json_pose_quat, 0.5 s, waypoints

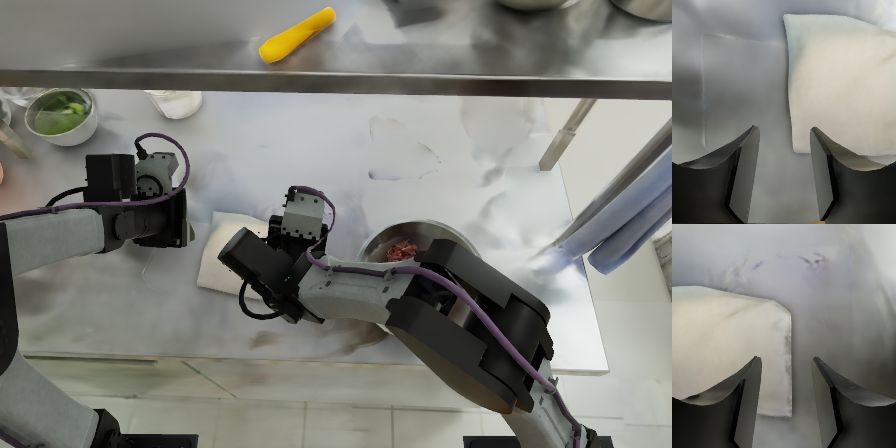R 342 60 119, 82 -5 -57, -14 -98 -11, 41. L 380 284 107, 56 -17 -81, -13 -98 11, 42. Camera -4 -19 843, 48 1 -88, 0 -100 -1
{"right": {"position": [0.342, 0.060, 0.119], "rotation": [0.019, -0.881, 0.087, -0.465], "gripper": 0.041}, "left": {"position": [0.380, 0.284, 0.107], "rotation": [0.073, 0.951, -0.048, 0.298], "gripper": 0.042}}

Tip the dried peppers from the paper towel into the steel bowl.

{"right": {"position": [0.336, 0.053, 0.120], "rotation": [0.012, -0.883, 0.095, -0.459], "gripper": 0.042}, "left": {"position": [0.379, 0.282, 0.120], "rotation": [0.083, 0.948, -0.056, 0.303]}}
